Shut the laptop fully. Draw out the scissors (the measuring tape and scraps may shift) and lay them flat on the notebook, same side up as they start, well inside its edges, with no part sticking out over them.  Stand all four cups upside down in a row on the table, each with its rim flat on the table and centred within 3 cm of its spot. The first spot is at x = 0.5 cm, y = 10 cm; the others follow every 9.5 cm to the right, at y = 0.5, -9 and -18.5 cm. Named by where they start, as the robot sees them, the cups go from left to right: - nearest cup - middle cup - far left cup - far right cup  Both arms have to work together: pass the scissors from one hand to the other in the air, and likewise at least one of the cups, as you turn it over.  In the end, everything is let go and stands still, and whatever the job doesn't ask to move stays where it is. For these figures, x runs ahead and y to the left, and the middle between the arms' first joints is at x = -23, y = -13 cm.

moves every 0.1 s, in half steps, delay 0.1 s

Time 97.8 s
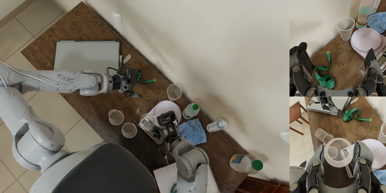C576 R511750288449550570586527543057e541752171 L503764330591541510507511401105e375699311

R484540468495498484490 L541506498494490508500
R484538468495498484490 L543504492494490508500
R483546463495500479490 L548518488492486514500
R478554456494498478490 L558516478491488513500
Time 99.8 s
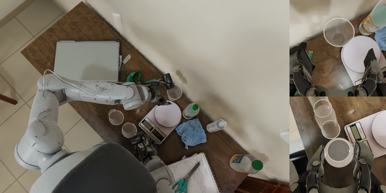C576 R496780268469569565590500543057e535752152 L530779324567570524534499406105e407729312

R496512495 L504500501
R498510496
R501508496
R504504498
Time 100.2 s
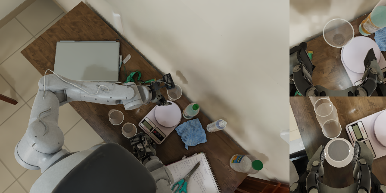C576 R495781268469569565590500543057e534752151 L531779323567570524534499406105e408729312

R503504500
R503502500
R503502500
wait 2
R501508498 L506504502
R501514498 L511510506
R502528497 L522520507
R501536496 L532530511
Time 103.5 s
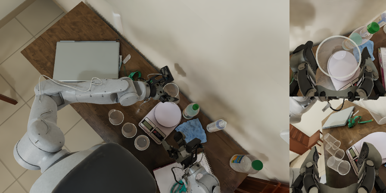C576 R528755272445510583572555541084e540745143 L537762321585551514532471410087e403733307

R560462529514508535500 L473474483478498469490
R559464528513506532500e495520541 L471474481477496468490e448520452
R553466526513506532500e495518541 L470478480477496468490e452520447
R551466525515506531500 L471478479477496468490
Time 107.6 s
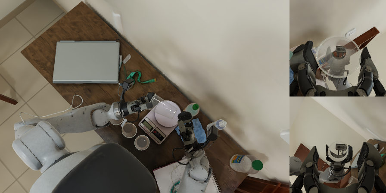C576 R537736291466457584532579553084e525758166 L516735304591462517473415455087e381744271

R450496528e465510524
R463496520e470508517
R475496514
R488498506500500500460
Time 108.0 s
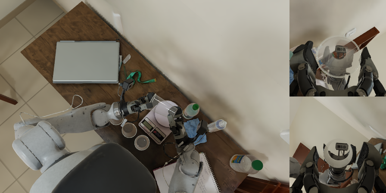C576 R528735296465457584532579553084e520760169 L516735304591462517473415455087e381744271

R493500502500500500460
R499500502500500500469
R499500502500500500483
R499500502500500500483
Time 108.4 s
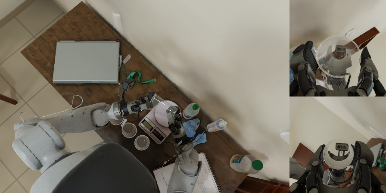C576 R527735297465458584532579553058e519760170 L516735304591462517473415455087e381744271

R499500502500500500483
R501500498 L492500504500500500520
R504500498 L483500510500500500520
R510504490498498496490 L469504519505500504516
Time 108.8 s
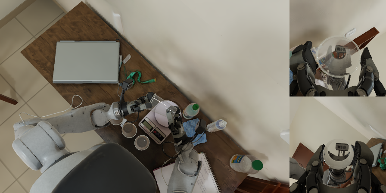C576 R527735297465458584532579553058e519760170 L515735304591462517473415455096e380743271

R514508481496498489490 L458504526507500508500
R520516470493498480490 L453508533512500514500
R520524463490498473490 L452510534516500519500
R515534459485498467490 L458514534521500525500
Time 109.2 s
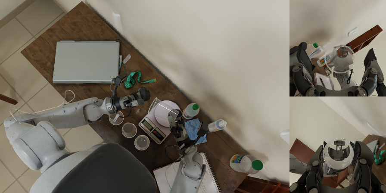C576 R529738293460464584538577551058e523759166 L507737310593467515479416450105e373737275

R509538457484496464490 L465518531525500531500
R505538456483496463490 L467516531528500533500
R505538456484496461490 L467516531528502533500e467446521
R504536454484496461490 L469516529526502532500e471448516
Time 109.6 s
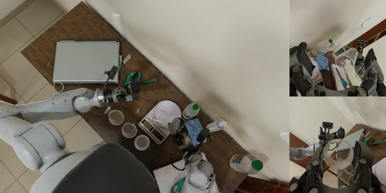C576 R530745285451485586556570544058e529756157 L500742317598486512496423437105e365725281

R506538455483496463490 L467516531526500532500
R502538457483496463490e511484461 L469516529526500532500
R496538458484496461490e506484465 L469516529526500532500
R492534460484496464490 L469518529526502532500
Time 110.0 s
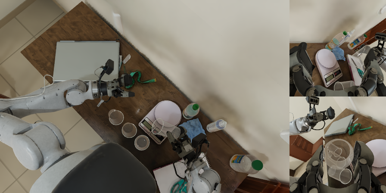C576 R530752277448506585570560539058e532752150 L494745322599504511511434425105e361716284

R489536457484494464490 L467516531526502532500
R488538459484494464490 L469516532526500532500
R485538459483496463490 L470516530526500532500
R485536459483496463490 L469516529525502531500
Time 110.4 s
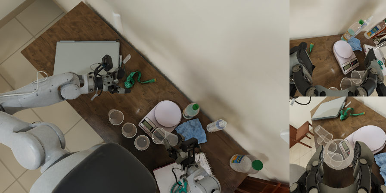C576 R528760269451532581584541535058e534749143 L486751330595527514525456414105e357707286

R484536458486494462490 L470514530525502531500e493488492
R482536460484494464490 L473512530524500528500e496492495
R478538462483494465490 L475508527522500524500
R476534465485494467490 L477510521518500523500
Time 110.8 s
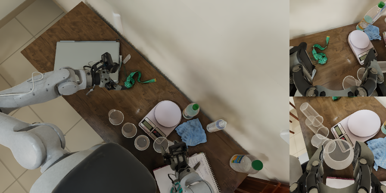C576 R525768261460553575592521534058e534745137 L480755336588544520532477408105e356704285

R472534467485494467490 L481508519517500520500
R469532472489496472490e483502490 L485506517515502516500
R468528476491496478490e479504492 L487506515514502515500
R467526481493498490490 L491504513511500513500
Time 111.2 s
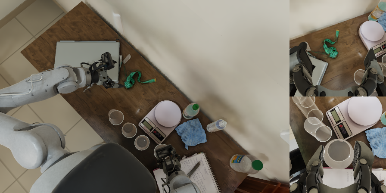C576 R521775255472568568593502535058e533744134 L475757340581553525534492406105e356702286

R472522484496498495490 L494502508507500510500
R483514490 L498500503504500505500
R484512491 L499498502
R489512492 L499498502503502502500
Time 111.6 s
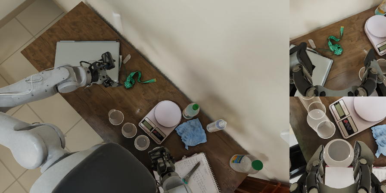C576 R517779253475570566593499536058e530744132 L474758342578557528535497406105e356701286

R487512491
R492510491
R490508493
R490508493
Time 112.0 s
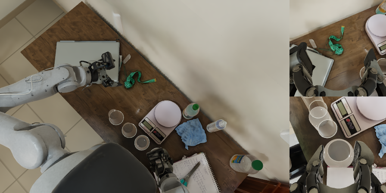C576 R515781252475570566593500536058e529744131 L473758342577557528535499406105e356701286

R494506495
R495506494
R495508494
R495506494
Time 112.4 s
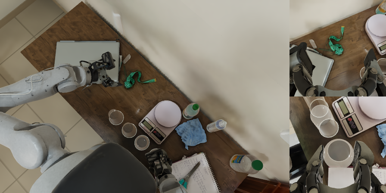C576 R513782251474570567593499536058e528743130 L473758342577557528534499406105e356701286

R497504498
hold
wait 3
R501508498
R501514498
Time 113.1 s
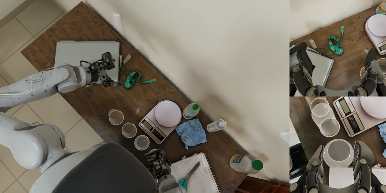C576 R513782251474570566593500536058e528743129 L473758342577557528534499406105e356701286

R500528497
R498536499
R497538498
R497534498
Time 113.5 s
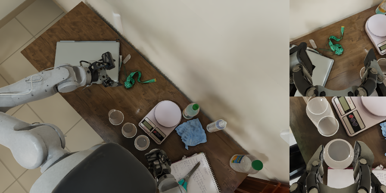C576 R513787251475570567593499536058e527743129 L473758342577557528534499406105e356701286

R497524498
R497514498
R498504499500500500527
R498502499500500500527
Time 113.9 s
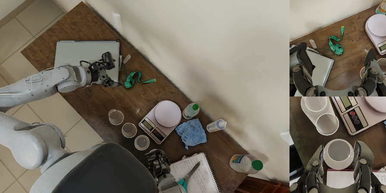C576 R513791251475570567593499536061e526743129 L473758342577557528534499406105e356701286

R498502499499500502521
R498502499499498502505
hold
hold
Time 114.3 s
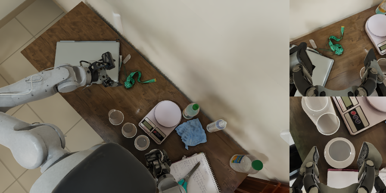C576 R513792250474570566593500537084e526743129 L473758342577557528534499406105e356701286

hold
R500490500
R500480500
R510458500503504500500
R521446498503506500500
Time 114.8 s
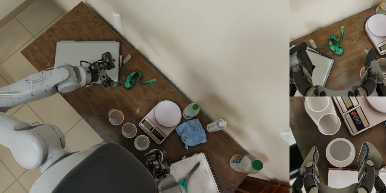C576 R513789250474570566593500536084e527743129 L473758342577557528534499406105e356701286

R545442493503512500500
R567442490504516498500
R575458486504518498500
R573472485504520498500e495478474
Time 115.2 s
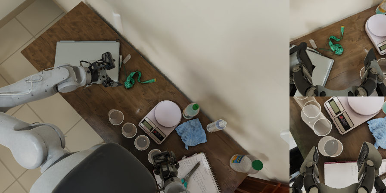C576 R522778249480569570596500528084e529740126 L473758342577557528534499406105e356701286

R572480483503520500500e488482476
R546486489503512500500
R547486487503512500500
R559482481504516501500
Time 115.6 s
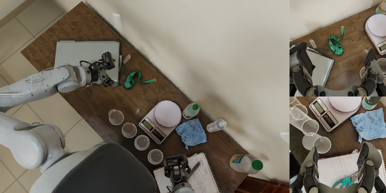C576 R534774247488567573598499518084e528737122 L473758342577557528534499406105e356701286

R573480479504520501500
R549488484502514501500
R549488481501514498500
R558484478503516500500
